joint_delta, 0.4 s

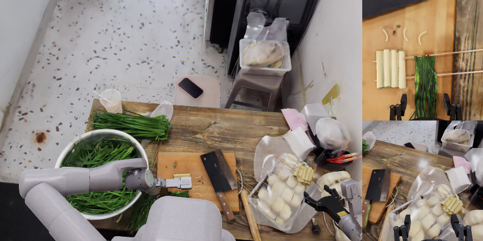R joints -53 30 77 -128 33 46 67, 254 -436 281, 75 29 -59, 36 -93 0, 70. L joints -79 54 108 -126 -61 50 -8, 261 73 56, 5 -38 -92, -99 -12 0, 66. Camera -21 16 1277, 46 2 -89, 7 -100 1

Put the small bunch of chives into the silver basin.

L525484515521516484516476
